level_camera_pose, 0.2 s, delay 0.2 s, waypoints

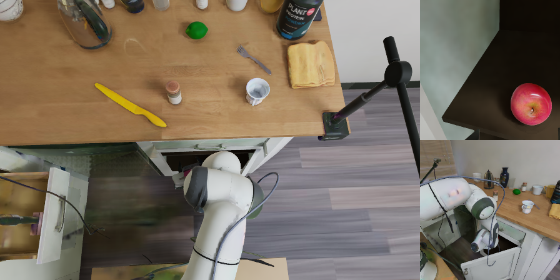R -85 1331 301, -26 63 73, 95 2 32, 79. Camera 1456, 2 95 30, 100 -2 0
R479833325474563573595502532079

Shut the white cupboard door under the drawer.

R479832324475564573594500533080
